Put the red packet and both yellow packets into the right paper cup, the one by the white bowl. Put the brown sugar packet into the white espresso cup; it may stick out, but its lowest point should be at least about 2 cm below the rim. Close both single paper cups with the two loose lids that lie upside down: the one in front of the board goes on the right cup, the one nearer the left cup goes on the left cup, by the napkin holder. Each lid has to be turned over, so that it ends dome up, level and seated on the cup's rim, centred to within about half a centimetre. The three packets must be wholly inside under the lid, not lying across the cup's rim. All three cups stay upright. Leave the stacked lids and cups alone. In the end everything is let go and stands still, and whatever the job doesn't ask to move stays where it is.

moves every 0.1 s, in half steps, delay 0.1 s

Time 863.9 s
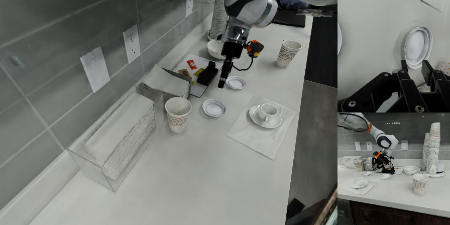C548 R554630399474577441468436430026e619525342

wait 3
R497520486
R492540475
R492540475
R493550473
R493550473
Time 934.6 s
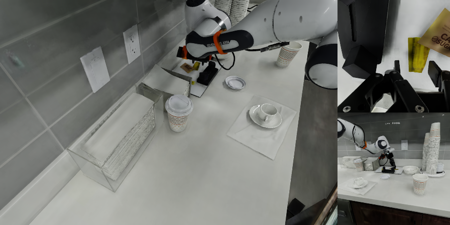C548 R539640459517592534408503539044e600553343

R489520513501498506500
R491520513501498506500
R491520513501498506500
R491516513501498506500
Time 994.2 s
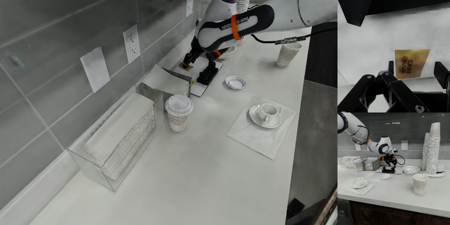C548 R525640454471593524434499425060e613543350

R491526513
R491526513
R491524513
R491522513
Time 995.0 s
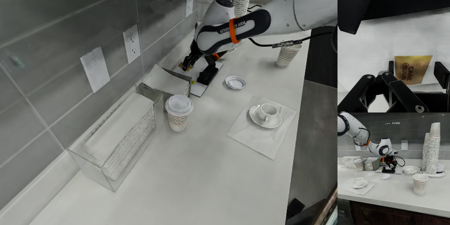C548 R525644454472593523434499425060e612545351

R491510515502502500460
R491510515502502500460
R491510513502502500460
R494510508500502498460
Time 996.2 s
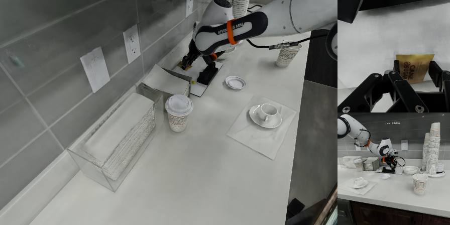C548 R524644456471593525434499425046e611548351

R506510499
R506510499
R506510499
R506510499
R506510499
R506510499
R506510499
R506510499
R506510499
R506510499
R506510499
R506510499
R505496497
R507482496
R509454496
R511424493
R509426494
R507432494
R506448492
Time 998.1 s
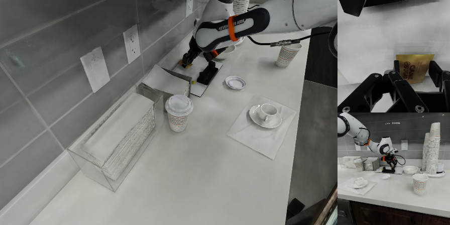C548 R524640457472593524434499425046e611546351

R506462492
R506468492
R506468492
R506472492
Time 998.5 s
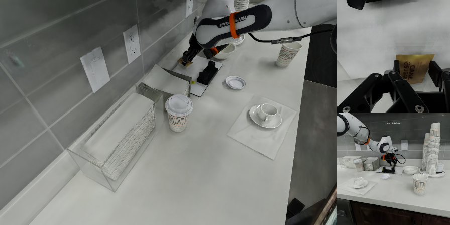C548 R524638457472593524434499425046e612545351

R508478492
R508488492
R507498494
R503504497
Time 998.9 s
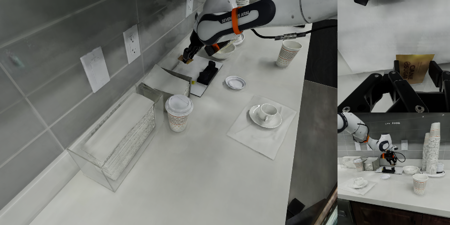C548 R524634456472593524434499425046e612542350

R500506500
R499504502
R497500505
R495498505
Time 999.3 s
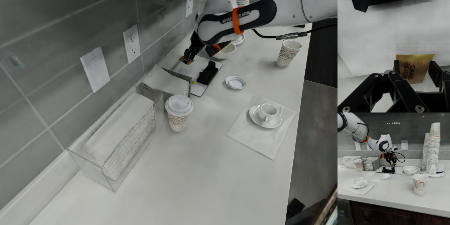C548 R525634455472593524434499425046e613541349

R495498505
R495498505
R495498505
R495498505
R495498505
R497500505
R497500503
R497500503
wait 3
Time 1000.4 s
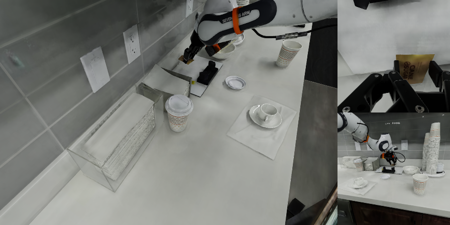C548 R525634455472593524434500425046e613541349

R498504500
R498504500
R517486487489508497490
R535466475478516493490
R556452459466522490490
R570440449460524490490
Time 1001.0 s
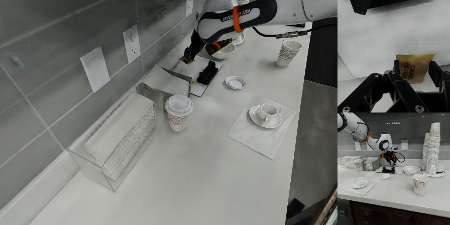C548 R527633454474594521430497428046e613540349

R577440439458526490490
R580446432457526492490
R580456426457528494490
R579464422457528494490
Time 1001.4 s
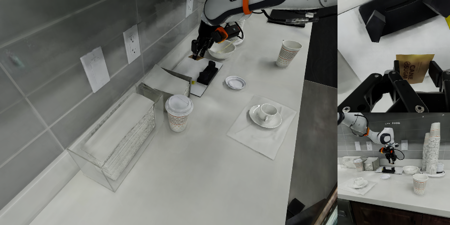C548 R537626449483598506421490440046e617535349

R582470417455528493490
R583472413455528493490
R581474411455528495490
R581474411455528495490
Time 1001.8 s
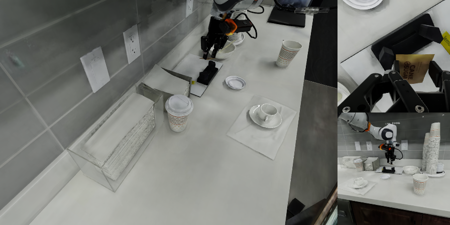C548 R549622441488599490412484454046e620532349

R580476409455528495490
R580476409455528495490
R578476408456528497490
R578476408456530497490
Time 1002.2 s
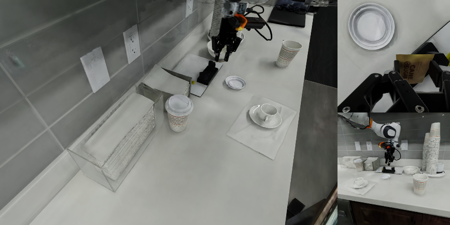C548 R561620432491596472406482471046e625529349

R576476408456530497490
R576476408456530497490
R573476407456530497490
R571476408456530499490
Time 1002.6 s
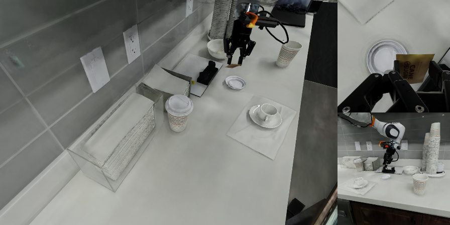C548 R574619423490589455402483488046e629526349

R571474408456530499490
R569474408456530499490
R570474410456532499490
R568472410456532499490
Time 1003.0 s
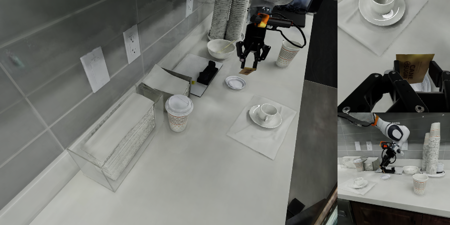C548 R586619414487579440401488505046e634524350

R542474429469524502490
R537474433471522501490
R529472435474520503490
R529470435472520503490
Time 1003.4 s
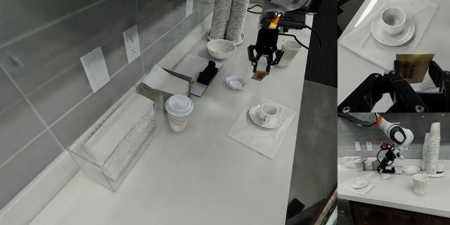C548 R595619407483570431402494518046e638523350

R518472448479518505490
R515472453481516505490
R511472456483514504490
R510472456483514504490
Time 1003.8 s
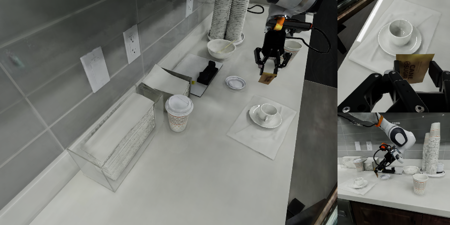C548 R601618402480564426403498524046e640522350

R506472459485514506490
R505472462487514507490
R503472464487512507490
R503470464487512507490
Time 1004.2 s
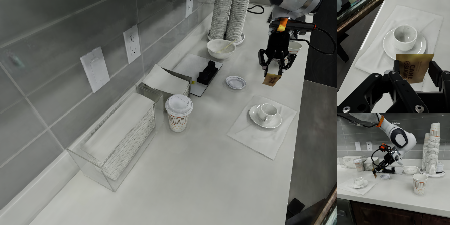C548 R604618399478561424404501528046e641521350

R501472465487512507490
R498474469490510509490
R493474473492510508490
R490474476494508508490
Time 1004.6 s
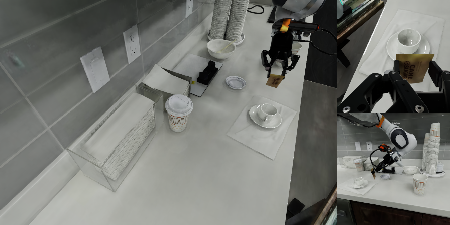C548 R606617398477558422405503530046e642521350

R486474477494506510490
R486474477494506510490
R486474479494506510490
R491478482496506507490
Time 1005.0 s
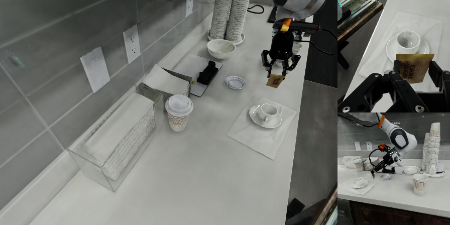C548 R605616397475557422405502531046e642520350

R495484489499504504490
R498492492
hold
hold
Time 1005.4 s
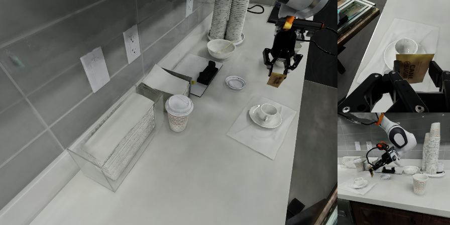C548 R604613394472555421406500533046e643518348

R499506504
R500508506
R500506506
R500506506
R500506506
R499506504
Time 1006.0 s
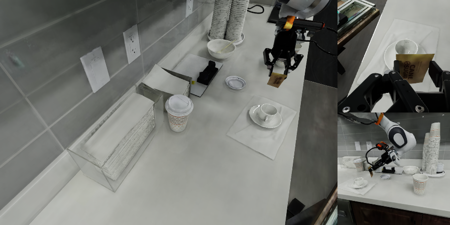C548 R604613394472555421406500534046e643518348

R499504504
R499504502
R500504502
R489504474
R480504445
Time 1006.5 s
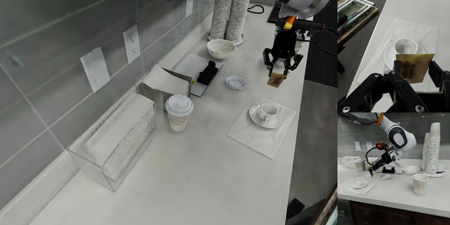C548 R604614394472556422406500534046e643518347

R476502440
R472496421
R471490408
R475488418
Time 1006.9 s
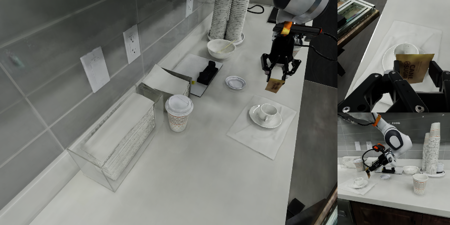C548 R601616388473555421406501533046e642516345

R475486409
R475488409
R477488417
R482504428
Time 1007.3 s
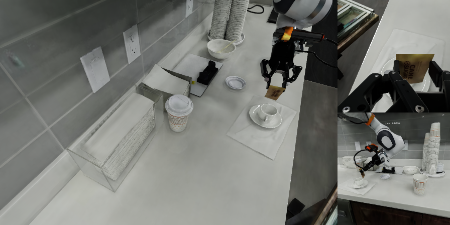C548 R597616377473555421405500532046e642511339

R486516444
R489522455
R492516469
R495514479
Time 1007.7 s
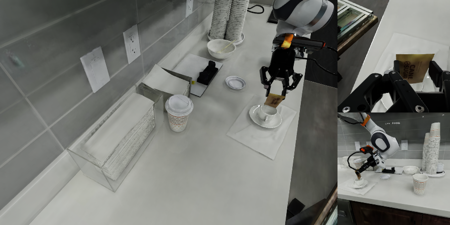C548 R595619370473555421406500533046e642508335

R496512484
R495512489
R495510489
R496512491
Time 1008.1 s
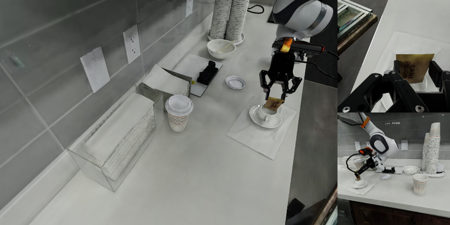C548 R595621369473556422406501534046e642508335

R494514491
R494518491
R494518493
R494512493499498504516
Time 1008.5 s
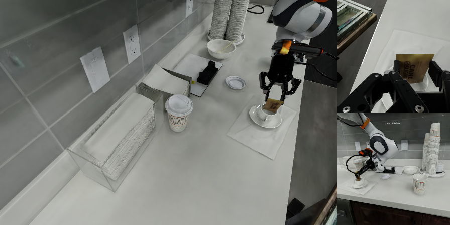C548 R595623369472556422406502534046e642508335

R494508493499498504516
R494504493501496504516
R495500495501496504510
R495500495
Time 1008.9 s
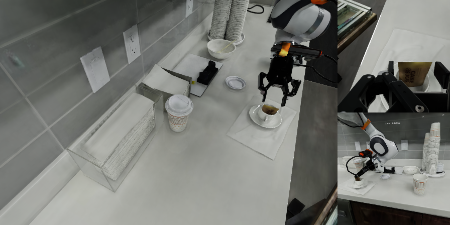C548 R595625369472556422406502534061e641509336

R495500495
R497500497
hold
hold
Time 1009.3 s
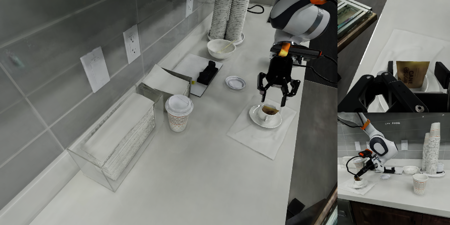C548 R595625368473555421406500533062e641509336

hold
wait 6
R506484515
R512466530
R517436551
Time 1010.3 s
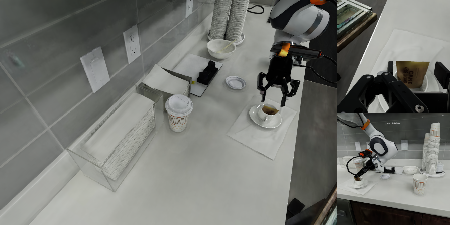C548 R595624369473556422406500533062e641509336

R523406566
R507418566509490502500
R489442563517480504500
R470472551524470506500
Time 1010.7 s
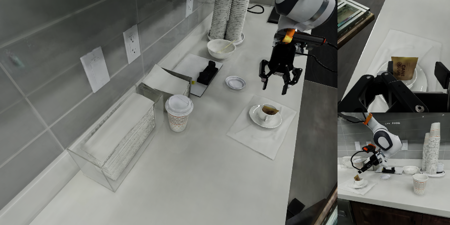C548 R595616377470557423406495533062e643509336

R459492541527464510500
R452506539532462511495
R449514544534462510495
R450518546534462510495
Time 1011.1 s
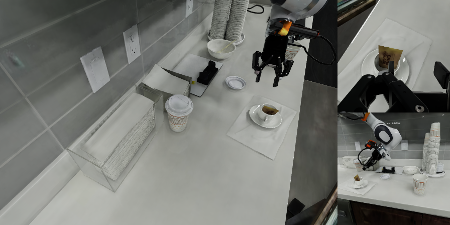C548 R588613383476566428403485518059e641509336

R451518550532462511500
R451518550532462512500
R451518552534462512500
R449518552534462512500
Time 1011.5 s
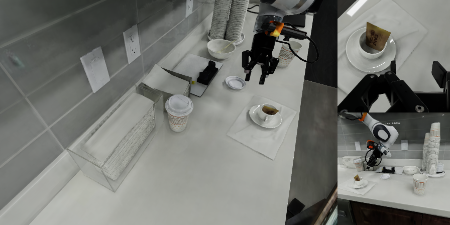C548 R580615388482575437403476498055e638509335

R449516550534462512500
R447516551534462512500
R447516551534462510500
R447516551534462510495
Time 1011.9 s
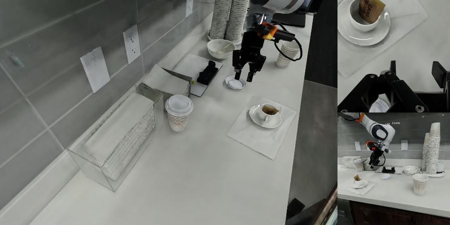C548 R572618394485584448407470478055e635510335

R447516551534462512495
R445516551534462512495
R445514551534464512500
R445514551534464512500
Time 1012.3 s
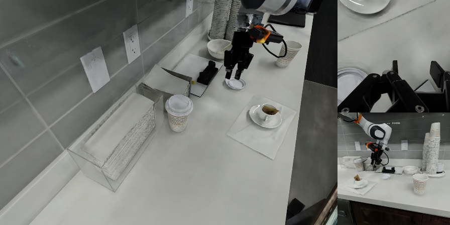C548 R563620400485591460415468457049e632511334

R443514552534464512500
R443514552534462512500
R442514550534462512500
R442516550534462512500
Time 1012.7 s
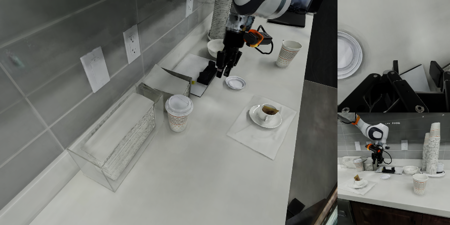C548 R555621406483595474427470439049e630511334

R442516550534464512500
R442516548534464512500
R442516548534464512500
R442516546534464512500
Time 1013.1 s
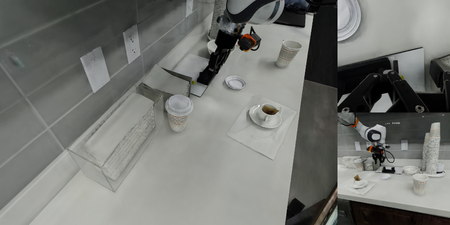C548 R546623412478597487440476424049e628513334

R442516546536464511500
R445514543534464512500
R450514538530468511500
R458512531525472508500
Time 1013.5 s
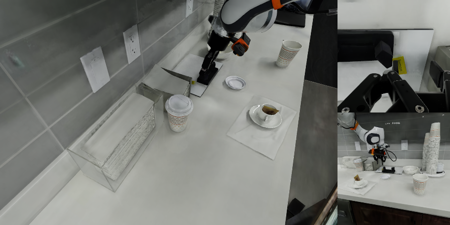C548 R537625418472596499455485412049e626515336

R472508521517480504500
R476506520515484502500
R478504520513486503500
R478504520513486503500
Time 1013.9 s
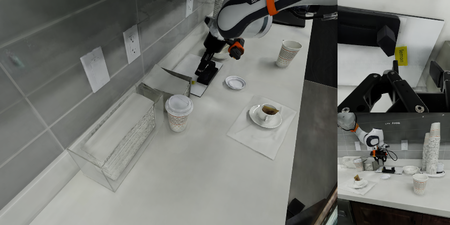C548 R533626421468595504463492407049e625516337

R478506518513486503500
R478506518513486503500
R478506520513486503500
R482506517511488501500
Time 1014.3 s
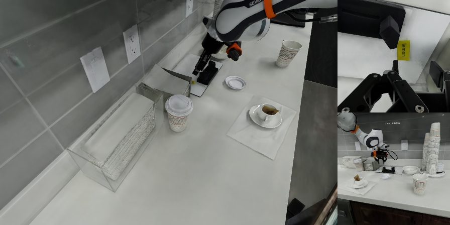C548 R530627422465593508468496405049e624517337

R487504516508490500500
R491502513506492500500
R493502512504494499500
R495500512504494499500
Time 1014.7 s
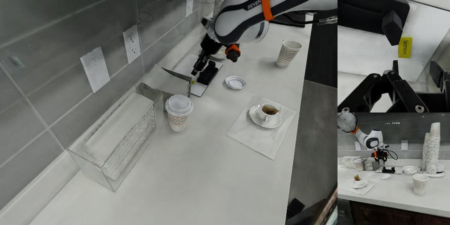C548 R529627423464593509471498404049e624518338

R494502510
R494502510
R494502508
R495500505
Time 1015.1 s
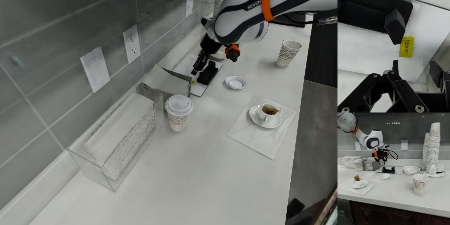C548 R529627424464593510473500404049e624518338

hold
hold
hold
hold
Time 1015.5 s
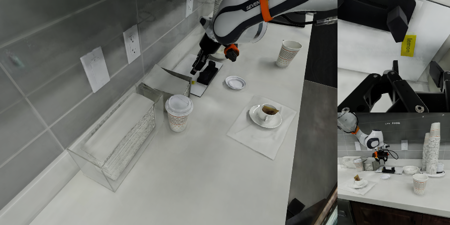C548 R528627425464593510473500404049e624519339

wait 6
R492526502
R483546504
R481548505
R474552511
R473548515500502502500
R471544516
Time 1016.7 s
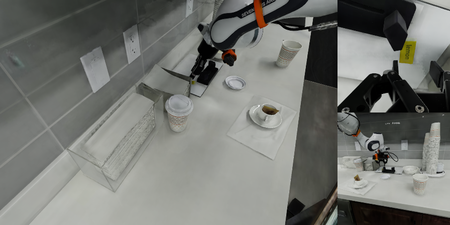C548 R527634424465593508474499404049e622522341

R471540516
R476528512
R480522509
R484520508
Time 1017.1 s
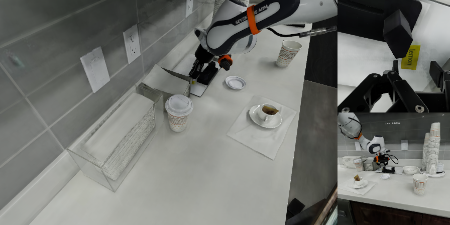C548 R525639425465593508473498404049e620526344

R487518507
R489518507
R489518507
R489518505504502501487
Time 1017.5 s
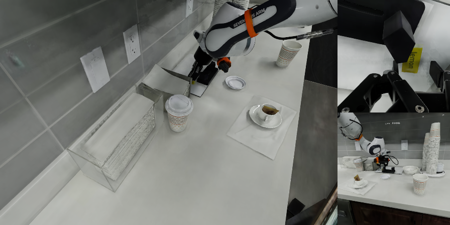C548 R525642426464593508473498404049e619528345

R489516505504502501487
R489512505504502501490
R491508504
R491506504
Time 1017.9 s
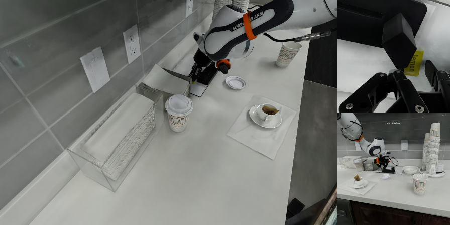C548 R524643426464593508473498404035e619529345

R493506504
R493506504
R493506504
R493506504
R497506503
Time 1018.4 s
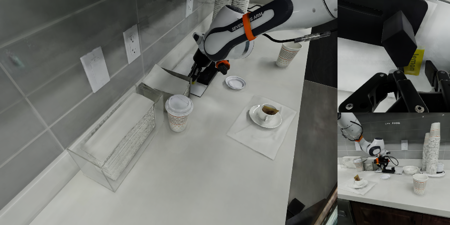C548 R524644426464593509473499404035e618529345

R499506502
R502506501
R502506501
R502506501
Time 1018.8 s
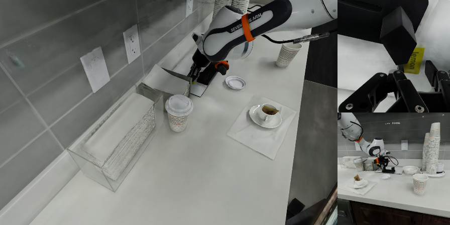C548 R523644426464593510473500404035e618529345

R504506501
R504506501
R504506501
R504506501
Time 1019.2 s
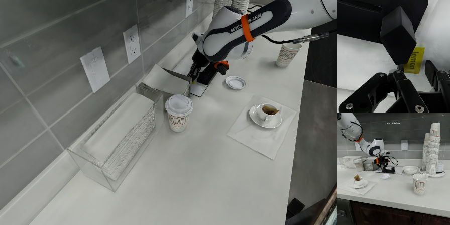C548 R523644426464593510472500404035e618529345

R504506501
R504504501
R505502503
R505502503500500498488
R505502503500500498488
R504502499500500498491
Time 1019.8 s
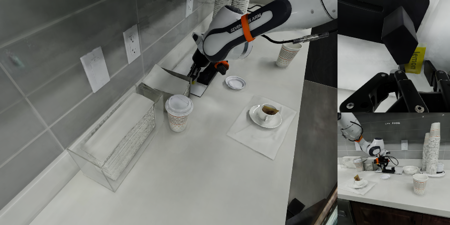C548 R523643427464593511472500404028e618529345

R502504493
R502504491
R502504491
R502504491
R502504491
R502504491
R502504491
R502504491
R502504491
R502504491
R502504491
R502504491
R502504491
R502504491
R502504491
R502504491
R502504491
R502504491
R502504491
R502504491
R502500491
R502498491
R502488491
R502478491
R504450491
R506424490
R505424488
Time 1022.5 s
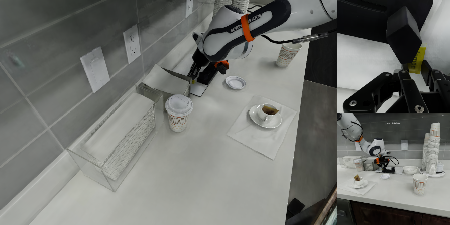C548 R523643428464593511471500404024e618529345

R507434486
R507450486
R508466483
R508472483
